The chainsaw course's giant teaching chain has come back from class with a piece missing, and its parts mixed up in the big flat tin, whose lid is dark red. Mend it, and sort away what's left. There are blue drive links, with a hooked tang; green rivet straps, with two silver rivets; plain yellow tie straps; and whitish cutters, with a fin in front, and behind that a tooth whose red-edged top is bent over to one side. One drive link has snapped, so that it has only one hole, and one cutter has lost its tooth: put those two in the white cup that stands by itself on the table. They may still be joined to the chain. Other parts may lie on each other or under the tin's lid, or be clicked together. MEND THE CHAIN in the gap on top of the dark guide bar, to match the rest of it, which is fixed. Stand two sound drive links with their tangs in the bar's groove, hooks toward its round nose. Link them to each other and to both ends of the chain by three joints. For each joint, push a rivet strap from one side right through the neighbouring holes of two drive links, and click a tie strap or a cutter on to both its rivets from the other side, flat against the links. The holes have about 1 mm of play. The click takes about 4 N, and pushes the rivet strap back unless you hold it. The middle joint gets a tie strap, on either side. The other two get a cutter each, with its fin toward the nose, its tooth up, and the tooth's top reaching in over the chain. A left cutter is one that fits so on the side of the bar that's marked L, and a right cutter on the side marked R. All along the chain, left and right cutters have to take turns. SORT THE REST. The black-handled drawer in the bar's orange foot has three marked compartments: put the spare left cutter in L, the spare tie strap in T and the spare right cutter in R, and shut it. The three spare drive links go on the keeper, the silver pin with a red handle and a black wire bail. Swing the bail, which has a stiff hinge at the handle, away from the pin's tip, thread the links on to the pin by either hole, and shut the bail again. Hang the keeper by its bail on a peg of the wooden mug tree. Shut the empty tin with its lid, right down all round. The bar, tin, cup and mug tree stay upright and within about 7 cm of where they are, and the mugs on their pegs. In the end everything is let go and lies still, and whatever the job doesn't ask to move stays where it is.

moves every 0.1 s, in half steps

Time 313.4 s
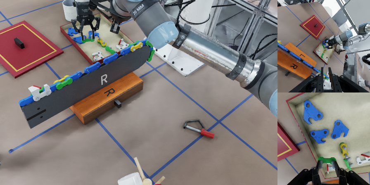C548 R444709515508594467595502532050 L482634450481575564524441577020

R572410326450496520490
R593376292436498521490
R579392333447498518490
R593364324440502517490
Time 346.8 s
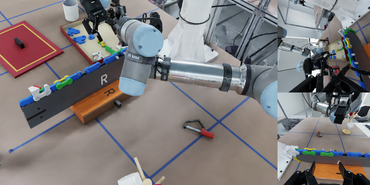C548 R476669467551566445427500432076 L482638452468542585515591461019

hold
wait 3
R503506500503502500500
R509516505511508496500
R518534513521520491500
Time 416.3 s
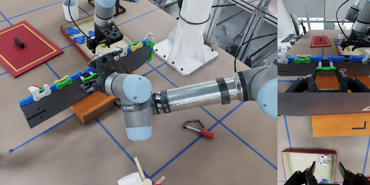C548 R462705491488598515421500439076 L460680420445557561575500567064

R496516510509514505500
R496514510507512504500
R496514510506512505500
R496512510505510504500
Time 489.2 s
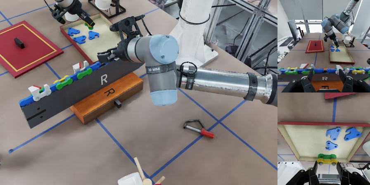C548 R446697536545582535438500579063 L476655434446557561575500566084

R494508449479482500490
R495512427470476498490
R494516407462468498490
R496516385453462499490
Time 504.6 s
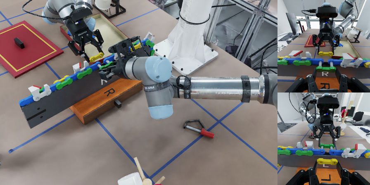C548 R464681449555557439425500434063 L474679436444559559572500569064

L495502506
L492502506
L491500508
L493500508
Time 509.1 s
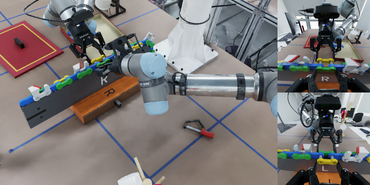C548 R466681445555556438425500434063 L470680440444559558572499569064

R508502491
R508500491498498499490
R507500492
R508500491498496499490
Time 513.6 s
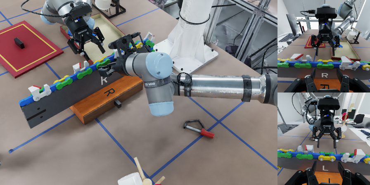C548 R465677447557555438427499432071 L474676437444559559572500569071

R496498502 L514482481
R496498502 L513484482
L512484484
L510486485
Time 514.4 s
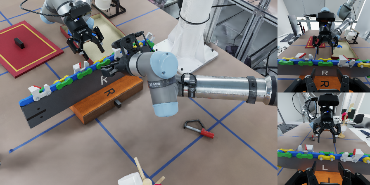C548 R464677448556555438427499432071 L477672433444559559572500569071

L508492491
L508492491
L505492491
L505494491
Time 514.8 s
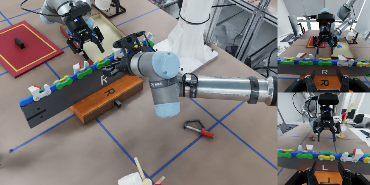C548 R464677448556555438427499432071 L478671432444559559572500569071

L504494493
L504494493
L504494493
L504494493
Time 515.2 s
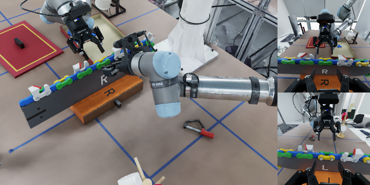C548 R464677448556555438427499432071 L478670432444559559572500569071

L504496493
L504496495
L504496495500500500473
L504496495500500500473
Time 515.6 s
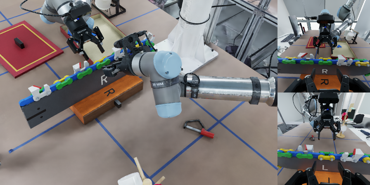C548 R464676447556555438427499432071 L479669431444559559572500569071

L502496494500500500473
L504496493
L502496494500500500486
L503496497
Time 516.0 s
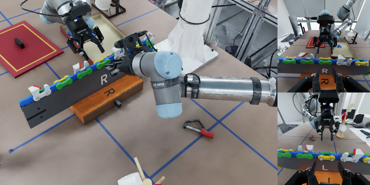C548 R464677447556555438427499432071 L479669431444559559572500569044

hold
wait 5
L507510495500498497500
L525532487497494492500
L556564472492486482500
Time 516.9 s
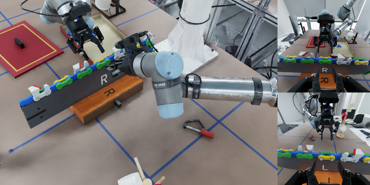C548 R464677447556555438427499432071 L480670429444560558572499570044

L596600457485480471500
L643636442479474460500
L690658425472468449500
L660628438476476458500
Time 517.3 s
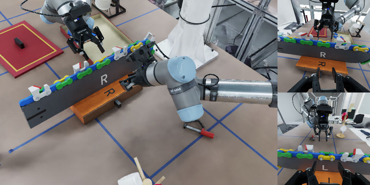C548 R464677447556555438427499432071 L495684423449572547563494577044

L695632428471474451500
L730628416465474446500
L690600432473480455500
L726598421467480450500
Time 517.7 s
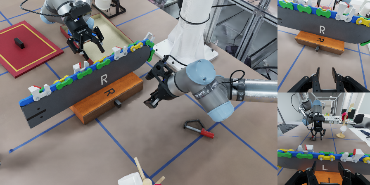C548 R464677447556555438427499432071 L519699413461586533553492584044

L752584412462482446500
L705562429469486457500
L728550421465486451500
L734532420465488451500
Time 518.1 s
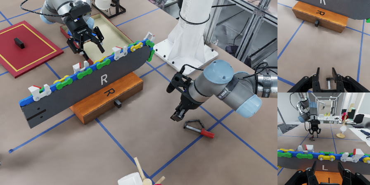C548 R464677447556555438427499432071 L546708404478596517546494589044

L735520419464490450500
L716508426467494455500
L670500442473496464500
L614496461483498477500
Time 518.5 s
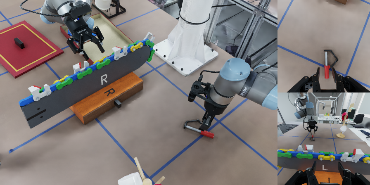C548 R464677447556555438427499432071 L572710395496600504542499591044

L567496478491500486500
L535498491495500493500
L517500496
L508500499
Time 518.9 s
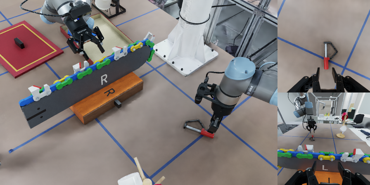C548 R464677447556555438427499432071 L578709392500600501541500591044

hold
hold
hold
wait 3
L502512501500498500494
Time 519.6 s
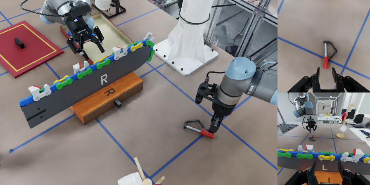C548 R464677447556555438427499432071 L578709393500600500541500591044

L503524503500498500494
L504528501500496500494
L504534501
L504540501
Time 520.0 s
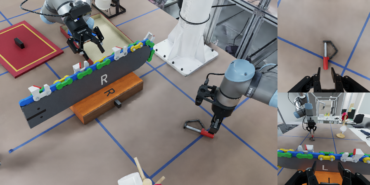C548 R464677447556555438427499432071 L579712393500600500540500591038

L504534501
L502536501
L502538501
L500538500
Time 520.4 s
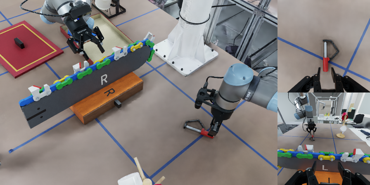C548 R464677447556555438427499432071 L580716393500600500540500592038

L500536500
L500532500
L497528500
L497524500
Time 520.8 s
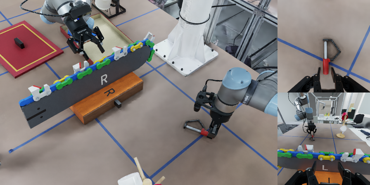C548 R464677447557555438427499432071 L580720393500600500540500592038

L497522500
L499520502
L500516500
L500514500
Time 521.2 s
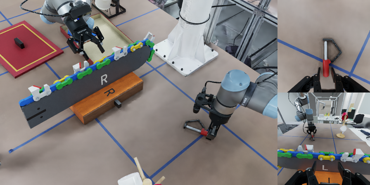C548 R464677447556555438427499432071 L580723393500600500540500592038

L500512500
L498510499
L497508500
L497504500
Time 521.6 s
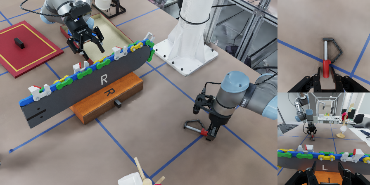C548 R464677447556555438427499432071 L580724393500600500540500592038

hold
L499502502499498502462
L500502500499498502462
L500502500499498502462
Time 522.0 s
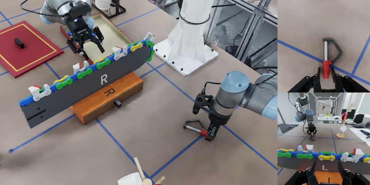C548 R464677447556555438427499432071 L579724393500600500540500592038

hold
L501500498500500500475
L501500498500500500480
L501500498501500498480
L501500498501500498480
hold
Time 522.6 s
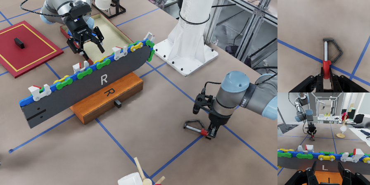C548 R464677447556555438427499432071 L579724393500600500539500592021

hold
hold
hold
L500474500
L498450499
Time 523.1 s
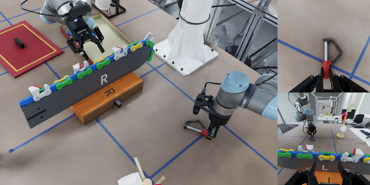C548 R464677447556555438427499432071 L580724393500600500539500592021

L498426499
L498408499
L498426499
L500446500
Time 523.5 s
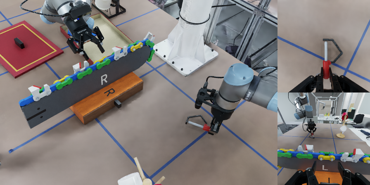C548 R464677447556555438427499432071 L580715393500600500539500592021

L500468500
L499482502
L499490502
L497494500
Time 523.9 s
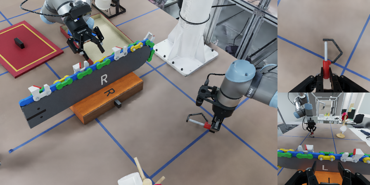C548 R464677447556555438427499432071 L580712393500600500539500592021

hold
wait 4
R502500501
R499498507496496505500
R498494517491494511500
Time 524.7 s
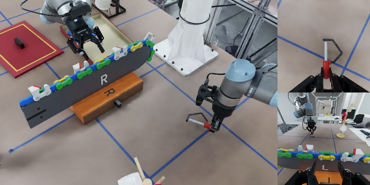C548 R464677448556555438427499432071 L579711393500600500539500592021

R499490528484488515500
R497484540477484523500
R498480554472478529500
R497474564466474536500
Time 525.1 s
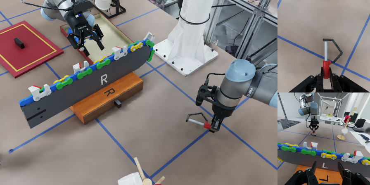C548 R463675452556555437432487428071 L579712393500600500539500592021

R498468575460470542500
R499462584456468547500
R501456591454466550500
R504448596451464556500
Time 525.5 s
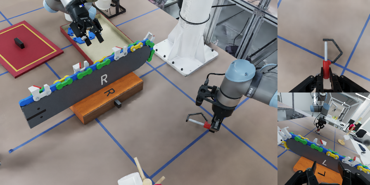C548 R463671462554554435446462425071 L579712393500600500539500592021

R505442600450462557500
R507436602450462560500
R508430603449462562500
R510426601449462562500
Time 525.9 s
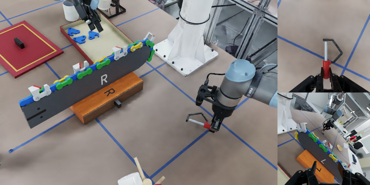C548 R463663474551553432471436429071 L579712393500600500539500592020

R511424600452462561500
R514422597453464560500
R515422590456464557500
R516424583458468554500
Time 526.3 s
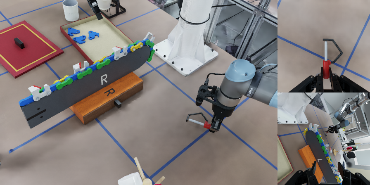C548 R465654486549551429500419441071 L579712393500600500539500592020

R515430574462470549500
R514436566468474543500
R512444556473478537500
R512454545478482531500
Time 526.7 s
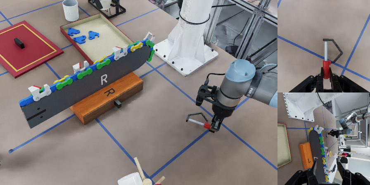C548 R466646494547550427522414455071 L579712393500600500539500592020

R509466532485488524500
R506478521490492515500
R505488512495496509500
R503494505
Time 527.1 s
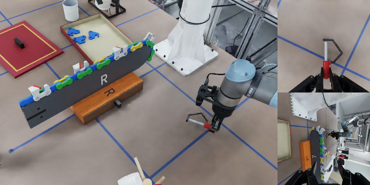C548 R467643497546550427530413460071 L579712393500600500539500592020

R503496503
hold
hold
hold
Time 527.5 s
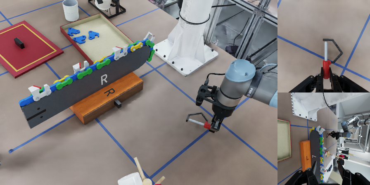C548 R467643497546550427531414460071 L579712393500600500539500592020

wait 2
L484492510502502501490
L442470537505506504490
L380434573511510509490
L316386613515516516490
L340396599512514513490
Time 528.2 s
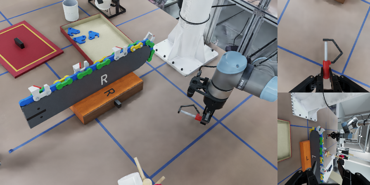C548 R467643497546550427531414460071 L567705400497600504543498590020

L311354622517518517490
L362384592512514513490
L339342612515518516490
L330308625517522520490
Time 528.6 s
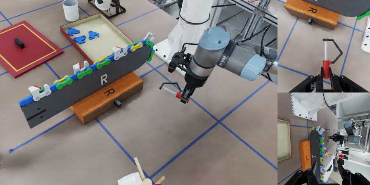C548 R467643497546550427531414460071 L548690413491599510549495587020

L364338601514518515490
L367318607514520517490
L389324597512518516490
L413348581511516515490
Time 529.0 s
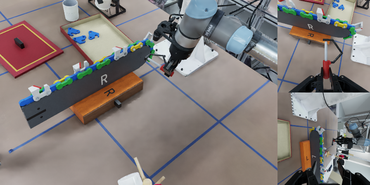C548 R467643497546550427531414460071 L532671425486598516555494583020

L440388557506512511490
L464430535505508507490
L481462518
L491480508
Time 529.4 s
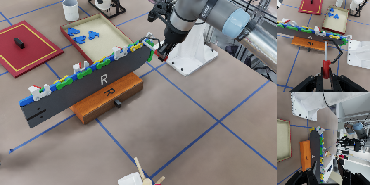C548 R467643497546550427531414460071 L526658432483597520560494580020

L495490503
L497494500
hold
hold
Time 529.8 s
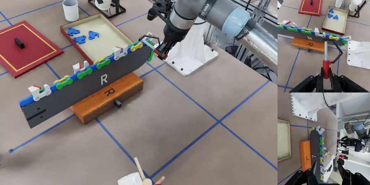C548 R467643497546550427531414460071 L525657432483596521560494580020

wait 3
L484504510502502501490
L441512534505506507490
L379520572508514512490
L315524615511524520490
